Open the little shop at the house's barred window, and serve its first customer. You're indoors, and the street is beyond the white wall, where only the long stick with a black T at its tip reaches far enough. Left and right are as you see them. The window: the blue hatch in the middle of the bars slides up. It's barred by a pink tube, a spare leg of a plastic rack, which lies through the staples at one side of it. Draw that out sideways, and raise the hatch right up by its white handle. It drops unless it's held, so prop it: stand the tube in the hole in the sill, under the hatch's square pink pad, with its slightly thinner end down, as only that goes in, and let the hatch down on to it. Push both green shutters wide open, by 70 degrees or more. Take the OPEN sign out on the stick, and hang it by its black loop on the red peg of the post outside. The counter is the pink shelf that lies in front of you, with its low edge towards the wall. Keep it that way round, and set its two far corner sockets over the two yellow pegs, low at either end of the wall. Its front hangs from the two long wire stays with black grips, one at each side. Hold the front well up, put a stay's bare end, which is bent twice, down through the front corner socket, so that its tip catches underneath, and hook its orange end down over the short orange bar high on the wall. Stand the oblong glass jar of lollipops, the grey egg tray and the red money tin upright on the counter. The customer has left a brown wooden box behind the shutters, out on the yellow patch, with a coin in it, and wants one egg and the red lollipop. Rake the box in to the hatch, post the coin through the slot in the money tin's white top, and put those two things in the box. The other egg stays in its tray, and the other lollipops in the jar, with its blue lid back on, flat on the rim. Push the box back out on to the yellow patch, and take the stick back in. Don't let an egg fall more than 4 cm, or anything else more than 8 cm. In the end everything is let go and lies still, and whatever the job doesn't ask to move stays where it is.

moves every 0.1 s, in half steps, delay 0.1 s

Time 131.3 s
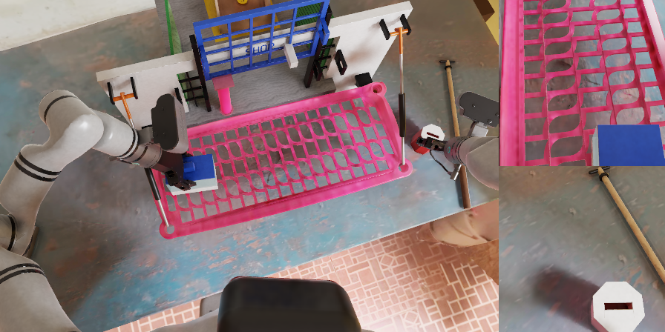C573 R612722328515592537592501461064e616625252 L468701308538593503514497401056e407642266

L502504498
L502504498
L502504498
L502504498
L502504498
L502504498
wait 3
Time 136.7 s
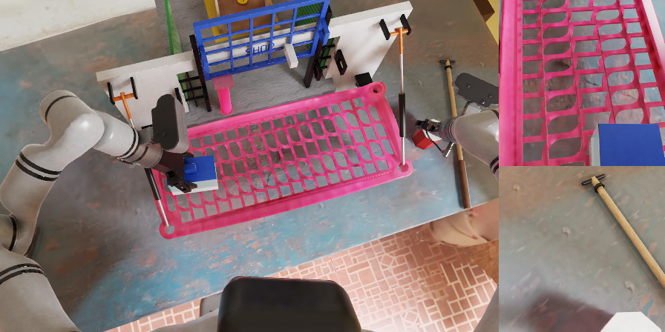C573 R617730341518592535589500454065e604634264 L468702307538592502515496401064e407643266

R502510504
R500508504
R500508504
R500508504
R500508504
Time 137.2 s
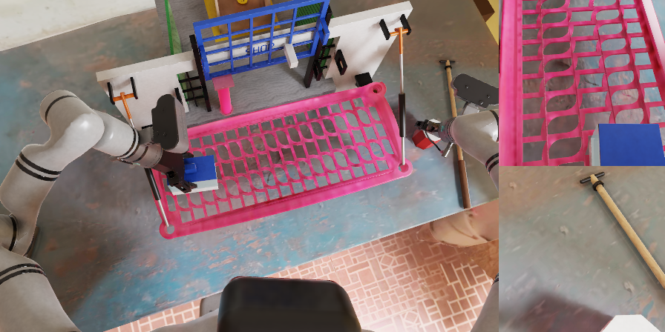C573 R617732342519592534589499454065e602636265 L468702307538592502514496401064e407643266

R500506504
R500508504
R500508504
R502510504
R500508504
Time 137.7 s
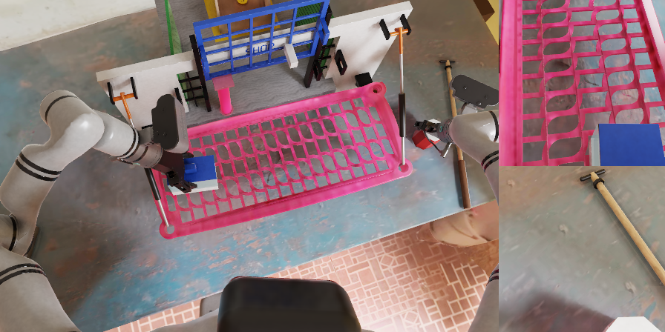C573 R618734343519592534589499454065e601638265 L468702307538592502514496401064e407643266

R500508504
R500508506
R500508504
R498508504
R500508504
